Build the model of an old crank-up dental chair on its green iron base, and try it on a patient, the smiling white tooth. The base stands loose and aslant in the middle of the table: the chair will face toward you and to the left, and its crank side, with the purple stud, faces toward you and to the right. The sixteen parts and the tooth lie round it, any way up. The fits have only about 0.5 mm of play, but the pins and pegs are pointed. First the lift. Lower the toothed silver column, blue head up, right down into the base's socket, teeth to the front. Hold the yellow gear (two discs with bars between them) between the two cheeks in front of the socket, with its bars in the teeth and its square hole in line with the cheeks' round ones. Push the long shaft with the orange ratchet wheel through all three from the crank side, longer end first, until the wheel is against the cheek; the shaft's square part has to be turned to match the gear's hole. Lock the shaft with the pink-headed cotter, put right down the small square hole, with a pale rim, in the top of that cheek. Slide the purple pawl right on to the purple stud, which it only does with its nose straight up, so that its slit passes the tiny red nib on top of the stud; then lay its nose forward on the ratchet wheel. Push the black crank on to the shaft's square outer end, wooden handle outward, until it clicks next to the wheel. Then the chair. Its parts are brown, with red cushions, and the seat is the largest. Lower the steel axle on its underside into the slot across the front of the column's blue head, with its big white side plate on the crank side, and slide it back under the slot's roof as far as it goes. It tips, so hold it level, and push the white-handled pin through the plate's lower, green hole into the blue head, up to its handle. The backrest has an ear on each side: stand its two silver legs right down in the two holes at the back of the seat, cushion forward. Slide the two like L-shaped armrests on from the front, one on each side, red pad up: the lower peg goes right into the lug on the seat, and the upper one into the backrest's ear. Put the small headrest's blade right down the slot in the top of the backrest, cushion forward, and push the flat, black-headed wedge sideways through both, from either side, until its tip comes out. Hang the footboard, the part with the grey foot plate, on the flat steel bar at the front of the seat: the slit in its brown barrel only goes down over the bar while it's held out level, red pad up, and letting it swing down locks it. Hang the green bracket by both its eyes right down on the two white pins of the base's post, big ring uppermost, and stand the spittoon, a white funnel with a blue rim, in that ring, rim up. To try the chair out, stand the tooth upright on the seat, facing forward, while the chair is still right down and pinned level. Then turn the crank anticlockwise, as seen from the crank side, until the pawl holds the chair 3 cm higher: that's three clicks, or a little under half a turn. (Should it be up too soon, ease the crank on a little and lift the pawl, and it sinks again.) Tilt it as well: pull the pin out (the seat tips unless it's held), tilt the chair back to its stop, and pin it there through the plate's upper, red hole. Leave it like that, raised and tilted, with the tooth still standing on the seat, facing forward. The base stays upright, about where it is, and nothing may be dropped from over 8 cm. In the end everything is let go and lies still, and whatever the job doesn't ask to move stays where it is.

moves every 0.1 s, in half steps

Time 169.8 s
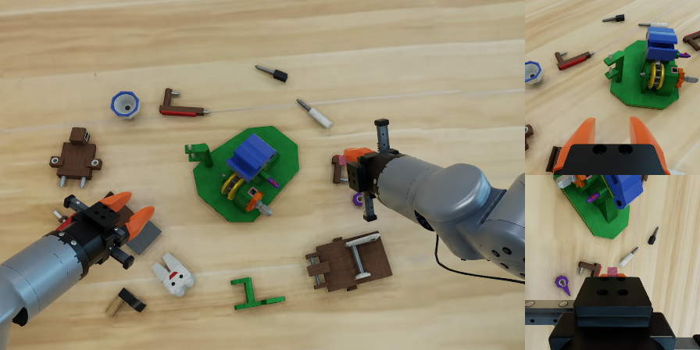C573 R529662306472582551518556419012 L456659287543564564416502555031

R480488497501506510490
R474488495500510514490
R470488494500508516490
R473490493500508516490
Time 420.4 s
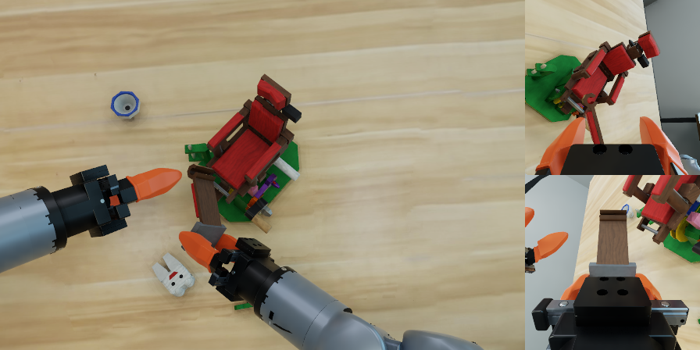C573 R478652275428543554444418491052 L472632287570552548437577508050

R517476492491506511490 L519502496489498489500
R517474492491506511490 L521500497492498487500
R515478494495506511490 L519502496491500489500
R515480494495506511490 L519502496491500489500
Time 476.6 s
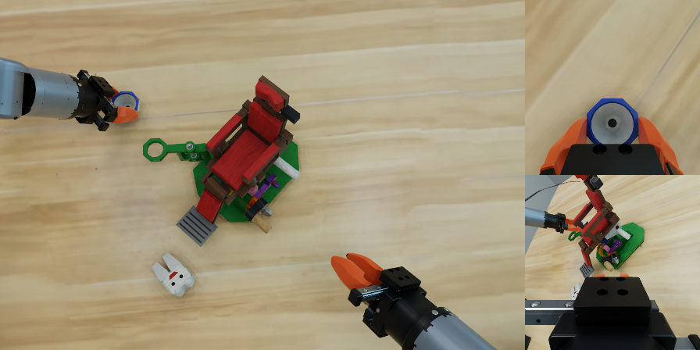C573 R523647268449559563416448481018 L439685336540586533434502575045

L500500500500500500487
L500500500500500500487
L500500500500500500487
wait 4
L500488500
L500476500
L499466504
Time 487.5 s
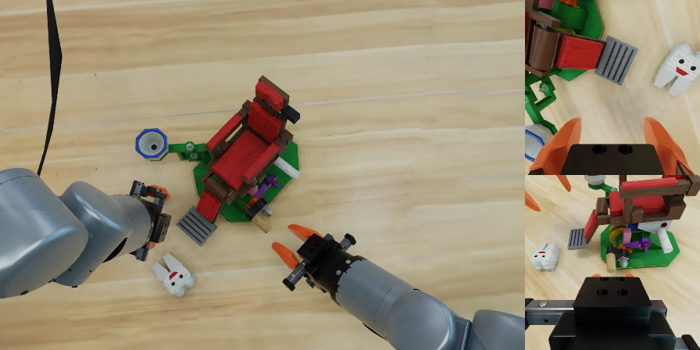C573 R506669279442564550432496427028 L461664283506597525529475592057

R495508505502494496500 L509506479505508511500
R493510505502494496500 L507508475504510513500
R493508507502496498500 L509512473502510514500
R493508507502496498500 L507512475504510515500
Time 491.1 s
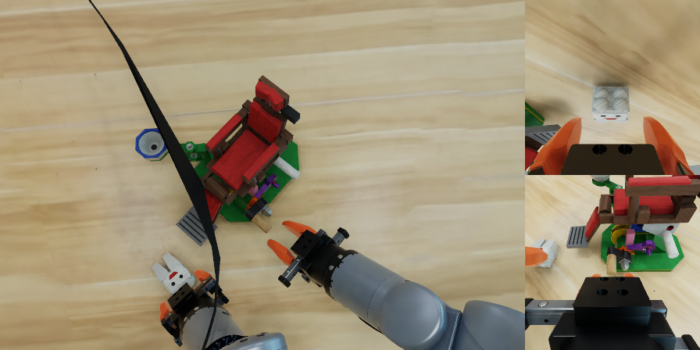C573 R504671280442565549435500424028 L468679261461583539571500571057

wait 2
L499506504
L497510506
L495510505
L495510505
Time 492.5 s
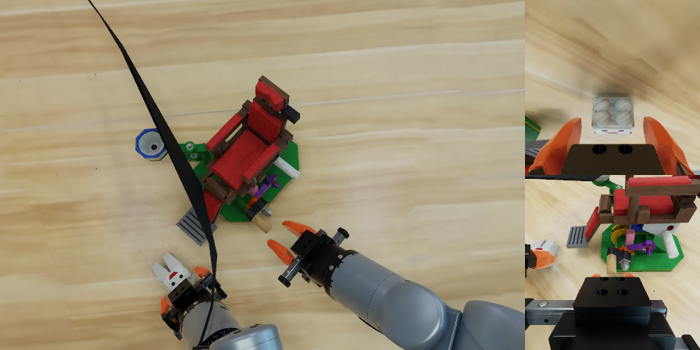C573 R504671280442565549435500424028 L467684262461583539571500570057

L496508503
L496508503
L498508504
L498508504
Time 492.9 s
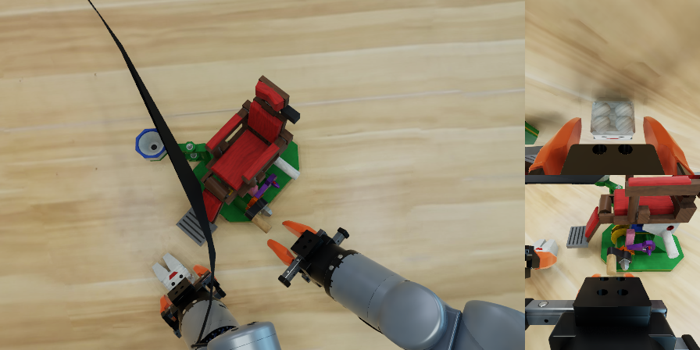C573 R504671280442565549435500424028 L467686263461583539571500571057

L498506502
L498502502500500502466
L498500502500500502466
L500500502500500500480
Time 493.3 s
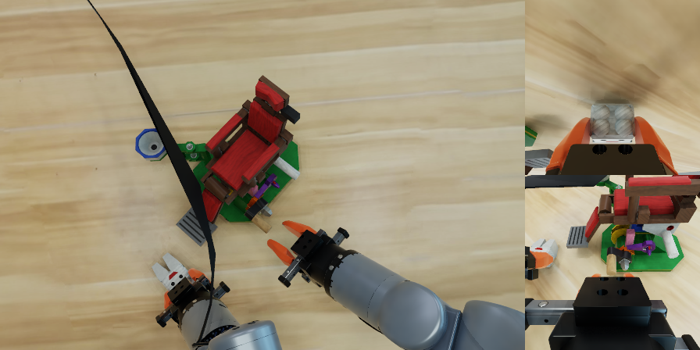C573 R504671280442565549435500424028 L466686263461583539571500570039

L500500502500500500485
L500500502500500500485
L500500500500500500485
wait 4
L500488500
L500476500
L502468500
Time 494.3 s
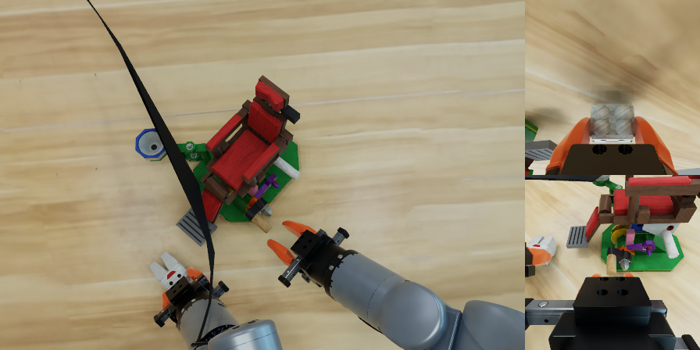C573 R504671280442565549435500424028 L466683263460583539571501570039

L502478500
L504480502502498496490
L502474502503498494490
L502468502503498494490
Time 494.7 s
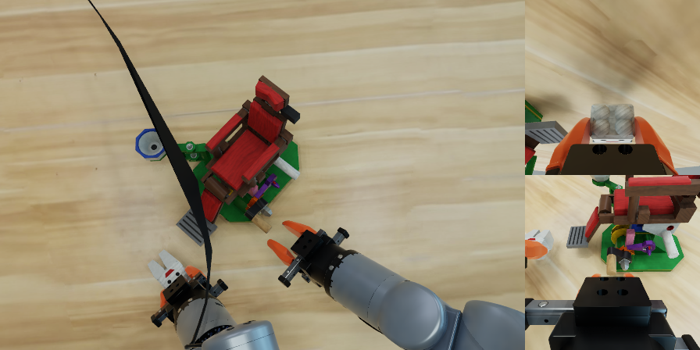C573 R504671280442565549435500424028 L466679263462583540570498571039

L502468502503496494490
L504468502503496494490
L502468502503498494490
L502482502
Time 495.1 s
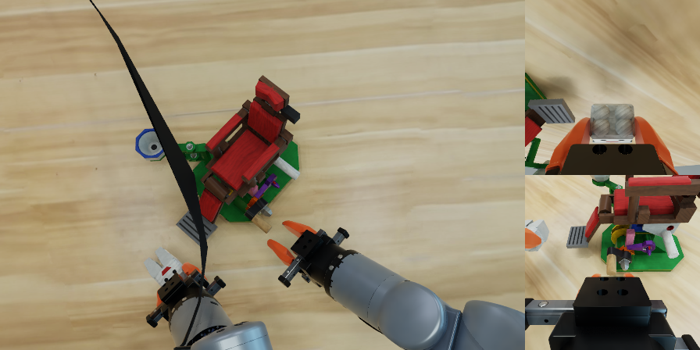C573 R504671280442565549435500424028 L467673264464584540569495572040

L502482502505496493490
L503474504507492489490
L503468504506492487490
L503468506506492487490
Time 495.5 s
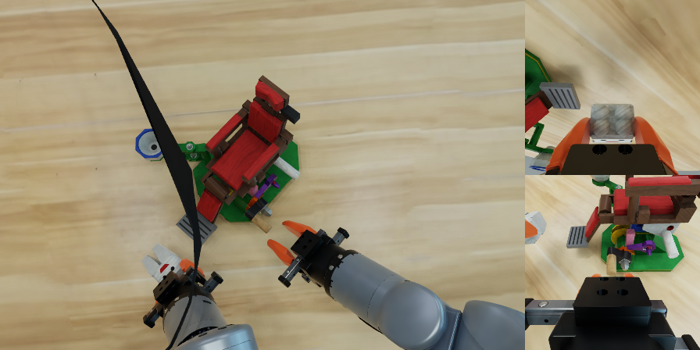C573 R504671280442565549435500424028 L467668265468585542564487576040

L501474504505492489490
L501474504505492489490
L503470506506492487490
L505468509508492485490
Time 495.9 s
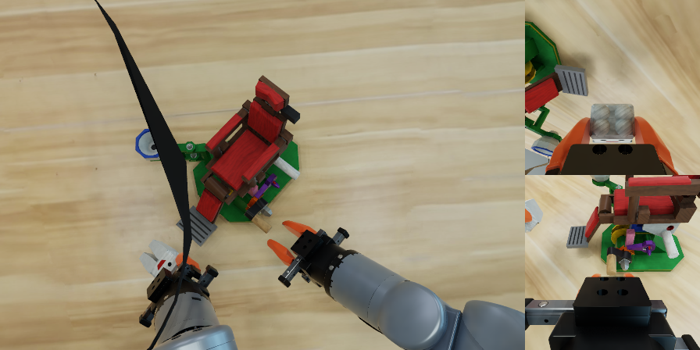C573 R504671280442565549435500424028 L467663266473586544558478579040

L505470509508490485490
L501482506503494490490
L503480506503494490490
L505474509506490487490
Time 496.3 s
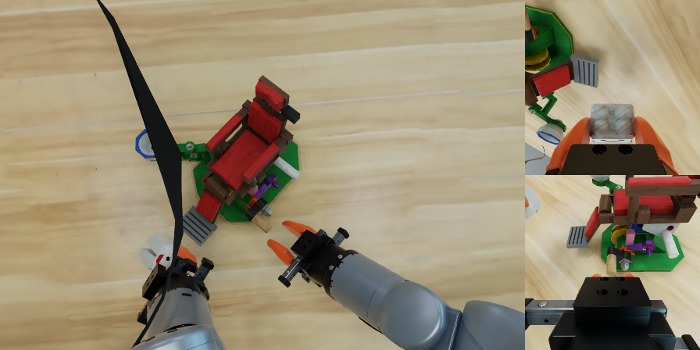C573 R504671280442565549435500424028 L468659267477586546551471581040

L505470509506490485490
L503474508506490485490
L505474511506490485490
L507472511504488484490
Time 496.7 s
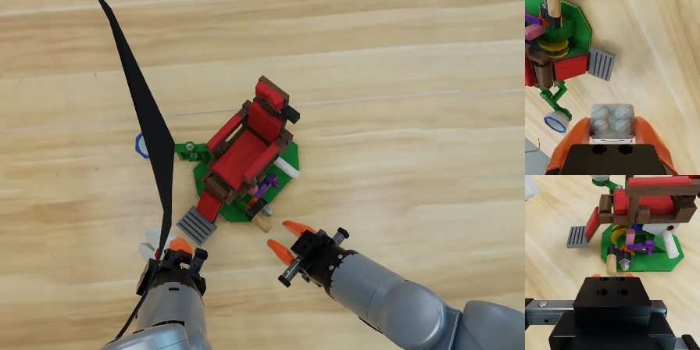C573 R504671280442565549435500424028 L469654269483586548541462583040

L508470513504488482490
L505476509504492484490
L505478509504490484490
L505476511504488482490
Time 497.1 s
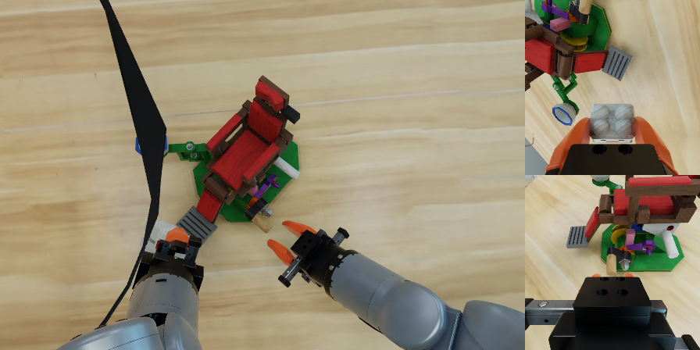C573 R504671280442565549435500424028 L470649271489586549529456585040

L508474515505486480490
L505480511504490486490
L505480511504490486490
L506476513502488482490
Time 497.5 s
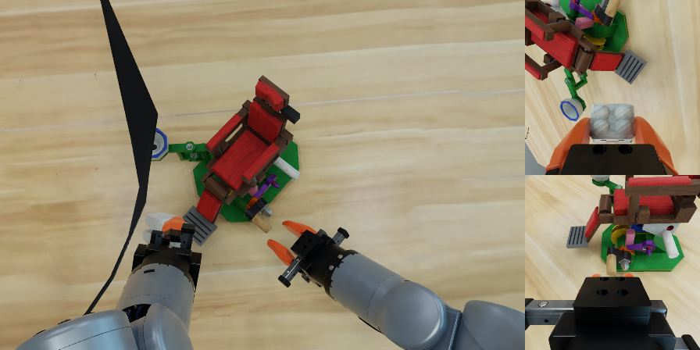C573 R504671280442565549435500424028 L471645274494586550517451586040

L508474515503486480490
L505482511504492486490
L507484511502492486490
L506480515502488482490
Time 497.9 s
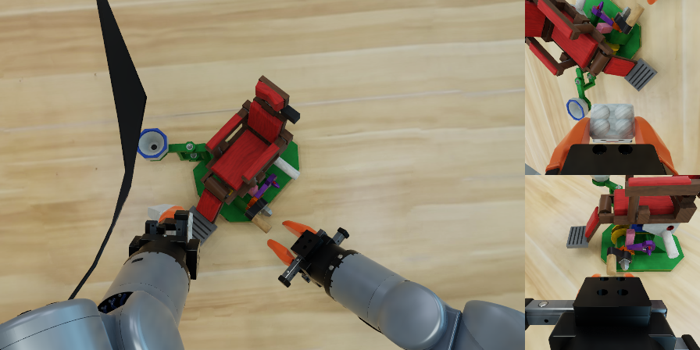C573 R504671280442565549435500424028 L472642276500586552504448586040

L510476517503486480490
L510478517501486478490
L510478519503484478490
L506480517503486480490
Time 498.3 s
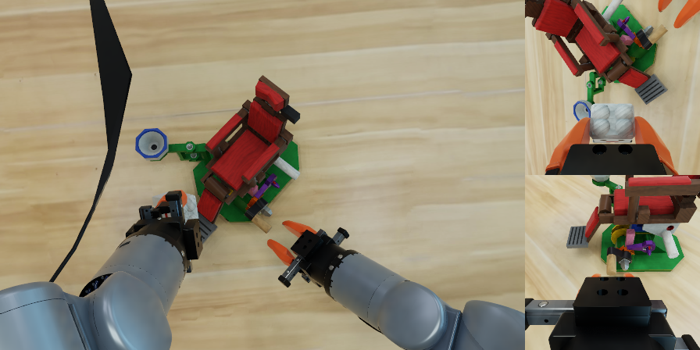C573 R504671280442565549435500424028 L475638280507584553487448584040

L512482518501488478490
L509482521499484478490
L508484519501486480490
L512484520501488480490
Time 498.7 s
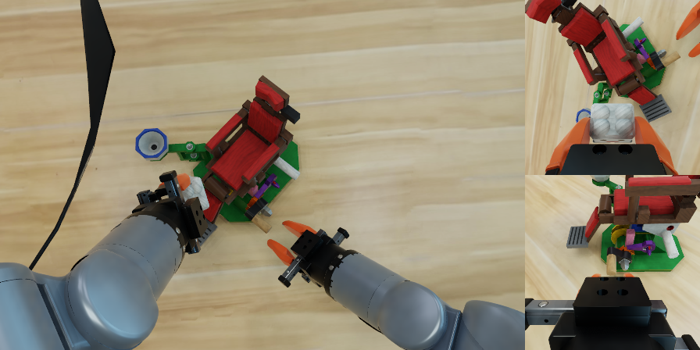C573 R504671280442565549435500424028 L477635284515583554470451582040

L510488519499486478490
L510488519499486480490
L508492519499488480490
L513490524499486476490
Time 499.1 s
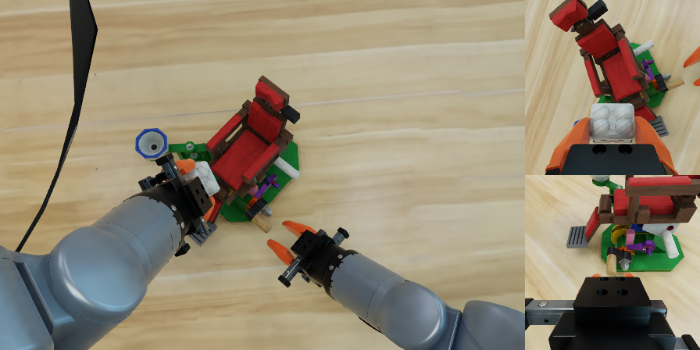C573 R504671280442565549435500424028 L480633288523580555455458579040

L508494519499488480490
L510496519496490481490
L511498522495488477490
L511498524497488479490
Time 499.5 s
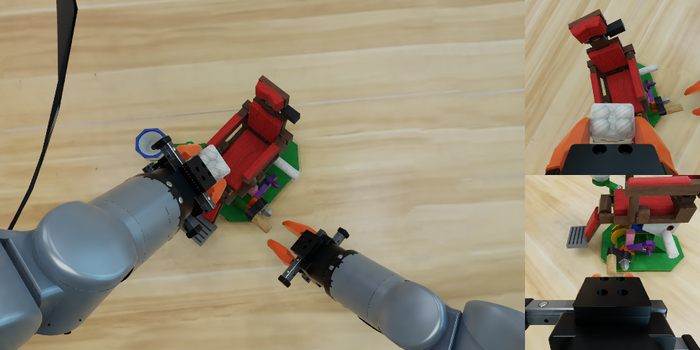C573 R504671280442565549435500424028 L483633293531577556442469575040

L509504521496490481490
L513506522497490479490
L511510522495488479490
L512512520494490481490
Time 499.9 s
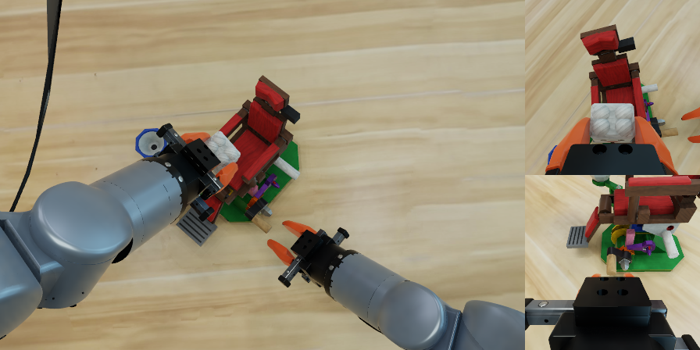C573 R504671280442565549435500424028 L486634297538574556432481571040

L512516520494492481490
L512516520494492481490
L506514515496494487490
L507514511497496492490
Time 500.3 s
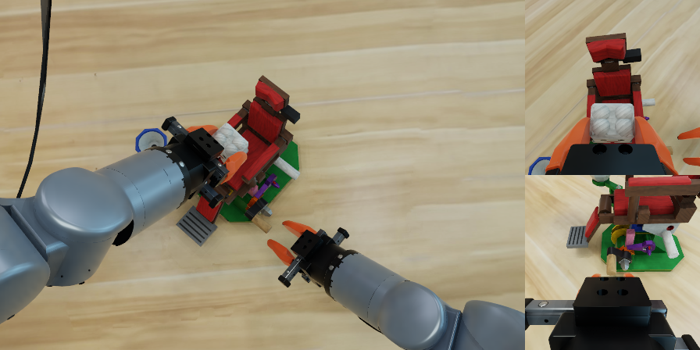C573 R504671280442565549435500424028 L488637301544570556427491568040

L509514511497496492490
L509516511497498494490
L507514511499498494490
L505514509499498494490
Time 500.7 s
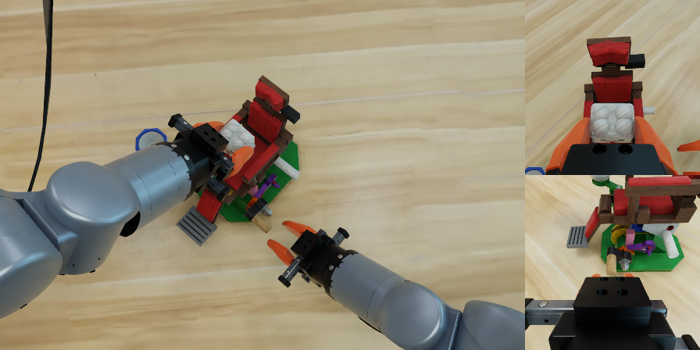C573 R504671280442565549435500424028 L490639303547569556426496567040

L505512507497498496490
L505510507499498496490
L507506507499498496490
L504508502
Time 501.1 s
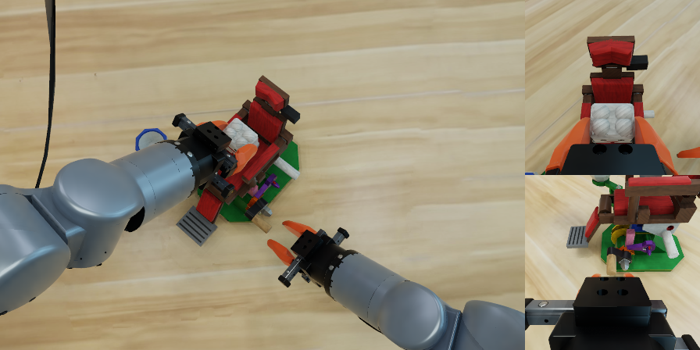C573 R504671280442565549435500424028 L491641304547568555424499566040

L503506504
L505506505500500498490
L505508505
L504510502
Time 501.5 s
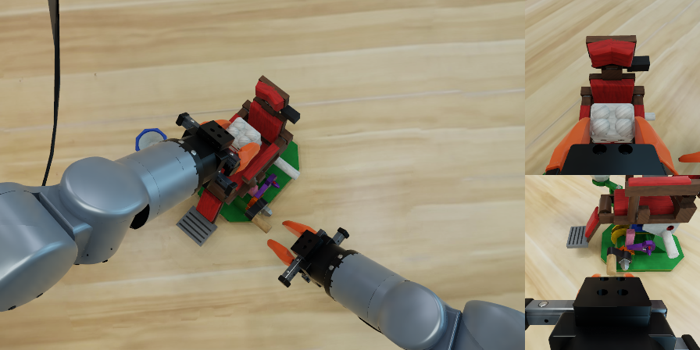C573 R504671280442565549435500424028 L492643305548568556424500565040

L503508504
L503508504498500498490
L503508504
L503508504
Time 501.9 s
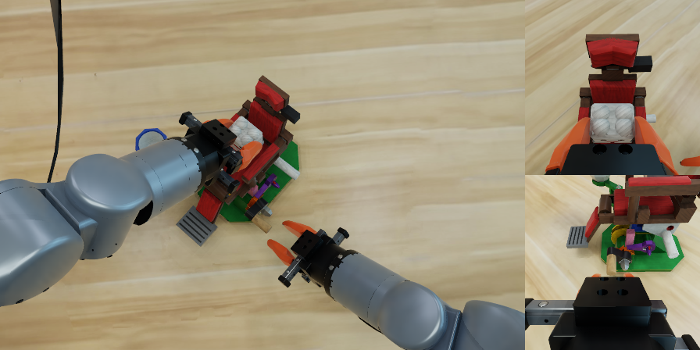C573 R504671280442565549435500424028 L493644306548568555424501565040

L504508502
L504506502
L502504500
hold
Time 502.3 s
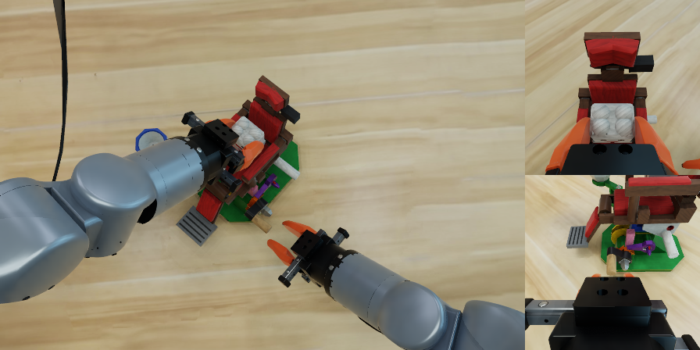C573 R504671280442565549435500424028 L493645307548568555424501565040

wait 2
L500500498501498496490
hold
L500502498501500496490
L504504502
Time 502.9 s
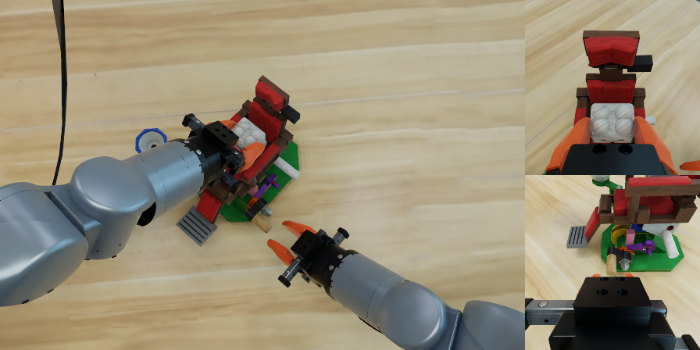C573 R504671280442565549435500424028 L493646307550567556424502565040

L501508504
L503510504
L503512504
L502508502
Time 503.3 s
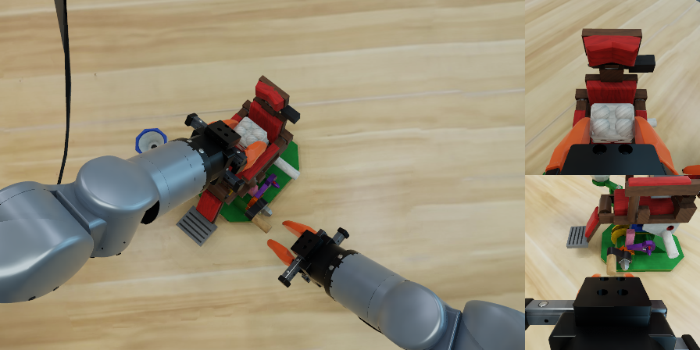C573 R504671280442565549435500424028 L494647307550566556424503565040

L500508502
L500510502
L500514500
L500510500
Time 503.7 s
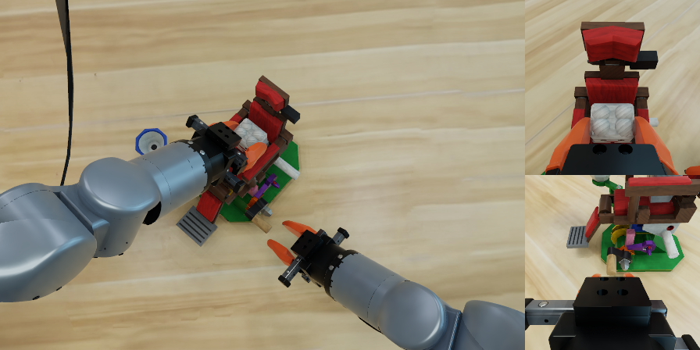C573 R504671280442565549435500424028 L494649308550566556424503565040

L500506500
hold
hold
hold
L500502500500500500514
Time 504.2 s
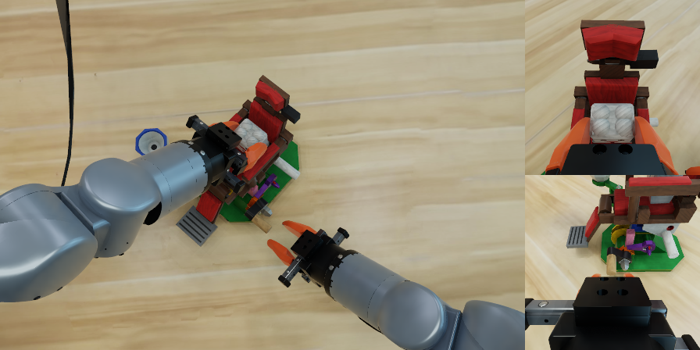C573 R504671280442565549435500424028 L494649308550566556424503565041

L500500500500500500511
R496504503 L497494496500500500507
R491508505 L493490491
R491510507 L491486491
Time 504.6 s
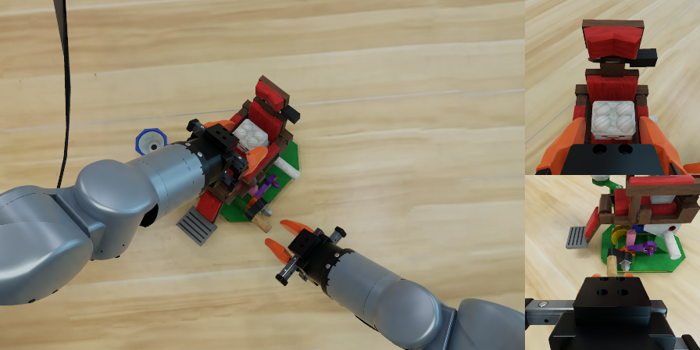C573 R503672281442564549435500424028 L493648307550566556424503565050

R493508505 L493488491
R496506503 L495490493
R496506503 L495492493
R495506505 L495490493
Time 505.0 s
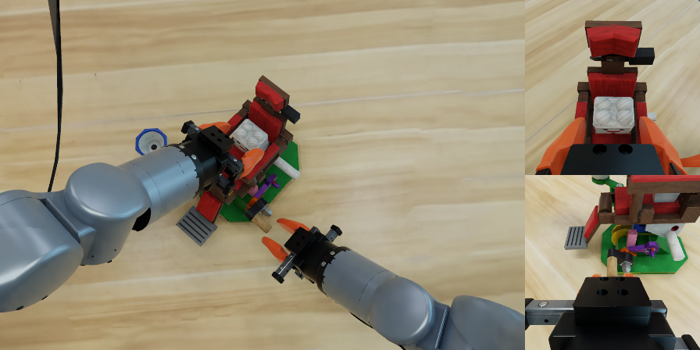C573 R502674282442565549435500424028 L492647306550566556424503565050

R495506505 L495490493
R496504503 L497490494
R496504503 L497492494
R494506503 L495492493
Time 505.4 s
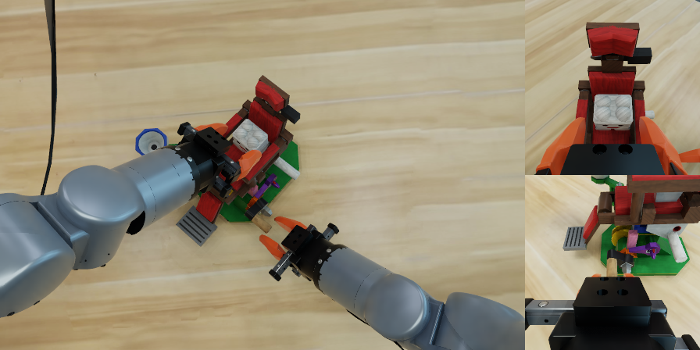C573 R501675282442564549435500424028 L491645304550566556424503565050

R496506503 L495492493
R496506503 L497494496
R495506505 L498496498
R495506505
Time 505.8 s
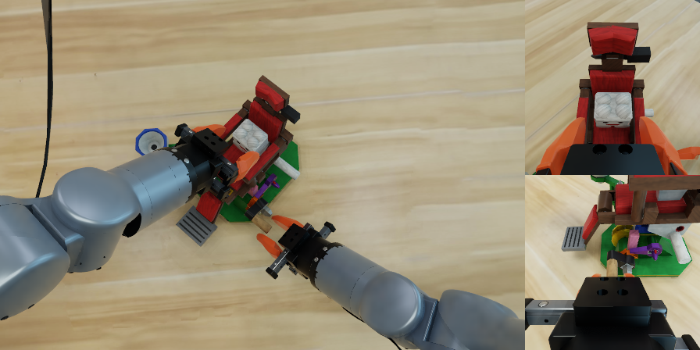C573 R500676283442565549435500424028 L491645304550566556424503565050

R493506505
R493506505
R496504503
R498502502502500498472
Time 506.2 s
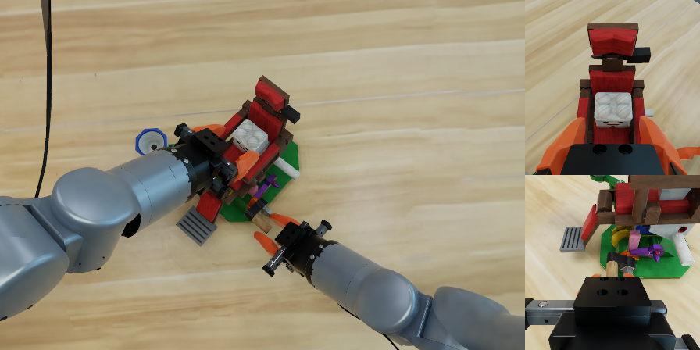C573 R499677284442564550435500424021 L491644304550566556424503565050

R500500500502500498473
R500502498500500500487
R500502498500500500488
R500502498500500500488
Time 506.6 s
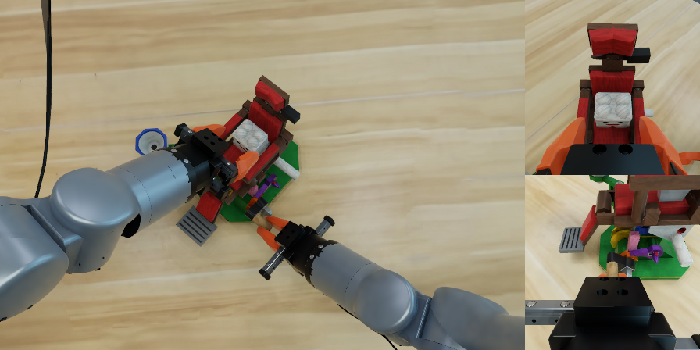C573 R499677284442564550435500424013 L491644304550566556424503565050

hold
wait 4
R498506498 L493496491500500500536
R497512496 L486490484502500498536
R495514495 L484486482502500498521
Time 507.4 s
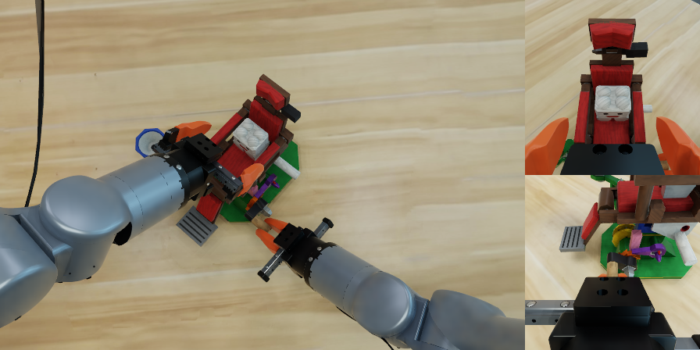C573 R498678283442564550435500424013 L489643302550566556424503565083

R497514496 L484492482504500497500
R498512498 L482500480507500495500
R500512498 L481504477507500495500
R500512498 L483502478507500495500
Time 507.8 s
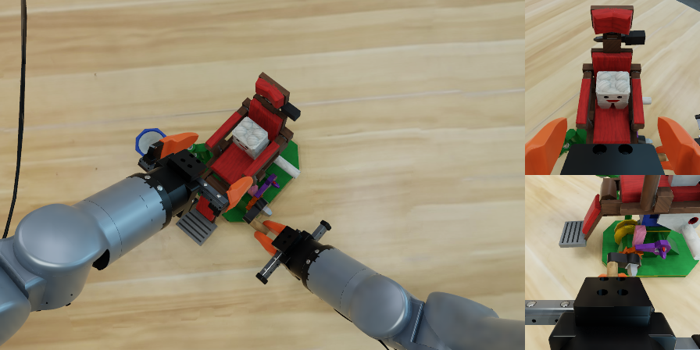C573 R498679283442564550435500424013 L485643297552561559424502565085

R500514498 L482502480507500495500
R500514500 L482502480507500495500
R502512500 L482506480507500495500
R502512500 L482510480507502495500
